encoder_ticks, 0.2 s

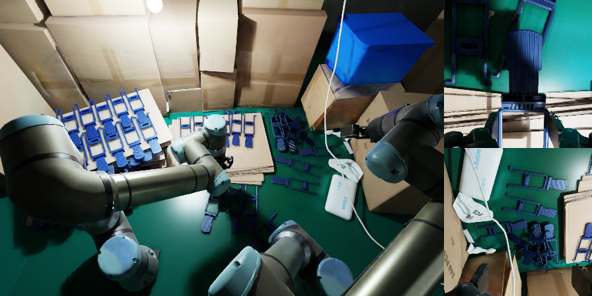R joints 45 -126 111 -95 -69 -40, 378 -371 410, 47 4 -88, -1 100 4, 88. L joints 41 -87 123 -127 -90 -57, 392 71 96, 2 0 -100, -13 99 0, 55. Camera -108 13 992, 57 4 -82, 9 -100 2
2565,611,3314,964,1258,1594,88,2510,1059,3444,602,1029,1404,55

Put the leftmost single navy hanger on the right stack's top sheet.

2565,611,3314,964,1258,1594,88,2541,1168,3330,605,1034,1468,36
